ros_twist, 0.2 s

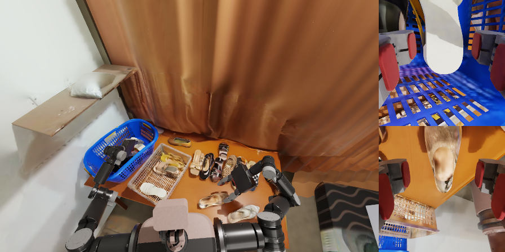R 292 -292 136, -7 51 -85, -99 -14 0, 101. L 733 352 143, 59 -16 -79, 62 -55 57, 87. Camera -85 -70 1268, 67 -2 -74, -7 -100 -4

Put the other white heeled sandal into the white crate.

right_twist: {linear: {x: 0.000, y: 0.000, z: 0.000}, angular: {x: 0.00, y: 0.00, z: 0.00}}
right_gripper: {position: 0.100}
left_twist: {linear: {x: 0.017, y: -0.005, z: -0.030}, angular: {x: 0.01, y: 0.03, z: 0.04}}
left_gripper: {position: 0.085}
